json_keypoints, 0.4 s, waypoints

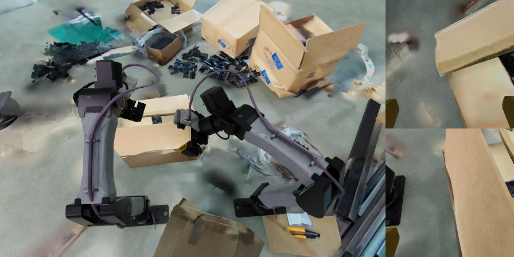R 201 57 268, 6 80 -59, 100 -7 1, 94. L 300 250 324, 57 16 -81, -21 -92 -33, 94. Camera -139 40 872, 52 -3 -85, -7 -100 -1
{"right": {"points": [193.4, -39.2, 339.4, 144.0, 61.0, 267.3, 258.1, 52.8, 268.7]}, "left": {"points": [231.6, 231.4, 421.0, 287.7, 197.5, 305.4, 311.9, 302.9, 342.9]}}

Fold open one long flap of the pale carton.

{"right": {"points": [111.5, -65.1, 336.6, 64.4, 35.2, 263.1, 178.1, 22.4, 261.9]}, "left": {"points": [246.4, 209.7, 405.5, 307.8, 194.6, 288.6, 342.5, 283.8, 351.3]}}
